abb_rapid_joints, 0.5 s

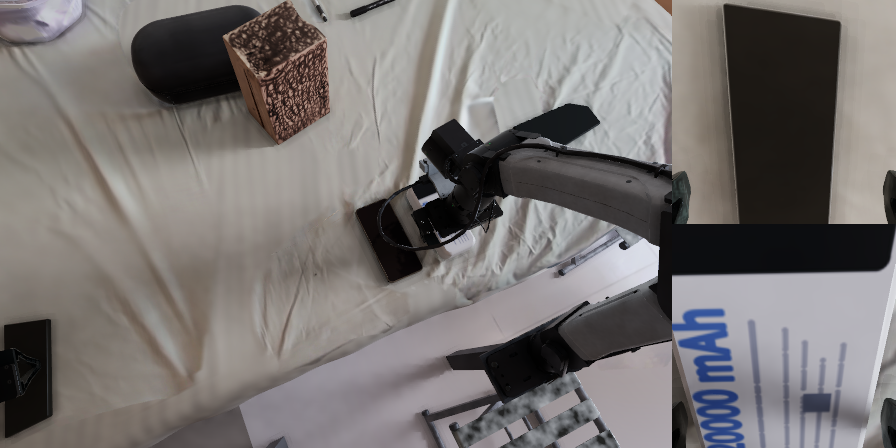R joints 9 96 53 -48 0 9, 263 -238 30, 0 0 -100, -1 -100 0, 97. L joints 43 115 86 -53 11 49, 323 534 68, 24 -5 -97, -13 -99 2, 98. Camera 119 56 708, 32 -14 -94, -41 -91 0
T_ROB_R: MoveAbsJ [9.1,95.7,53.2,-47.7,0.1,9.5], vmax, fine, tool0;
T_ROB_R: g_MoveTo 96.8;
T_ROB_L: MoveAbsJ [42.5,114.9,86.1,-52.6,11.1,49.2], vmax, fine, tool0;
T_ROB_L: g_MoveTo 97.5;

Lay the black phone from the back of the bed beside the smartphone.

T_ROB_R: MoveAbsJ [7.0,90.4,63.9,-63.2,0.5,10.0], vmax, fine, tool0;
T_ROB_R: g_MoveTo 97.8;
T_ROB_L: MoveAbsJ [42.5,116.5,83.1,-47.3,11.5,49.5], vmax, fine, tool0;
T_ROB_L: g_MoveTo 98.0;
